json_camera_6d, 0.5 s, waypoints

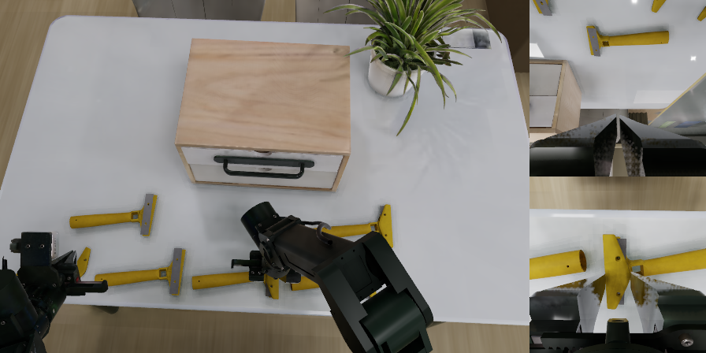R 16 207 918, -8 43 90, -100 -6 -6, 29. L -328 139 740, 1 -42 91, -100 -1 0, 3. Camera 969, -1 -39 -92
{"right": {"position": [0.016, 0.207, 0.918], "rotation": [-0.033, 0.899, -0.437, -0.996, -0.064, -0.056], "gripper": 0.029}, "left": {"position": [-0.328, 0.139, 0.740], "rotation": [-0.010, 0.905, 0.425, -1.000, -0.013, 0.003], "gripper": 0.003}}

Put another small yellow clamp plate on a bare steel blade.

{"right": {"position": [0.012, 0.205, 0.927], "rotation": [-0.025, 0.909, -0.415, -0.996, -0.059, -0.068], "gripper": 0.019}, "left": {"position": [-0.328, 0.139, 0.740], "rotation": [-0.009, 0.905, 0.425, -1.000, -0.013, 0.006], "gripper": 0.003}}
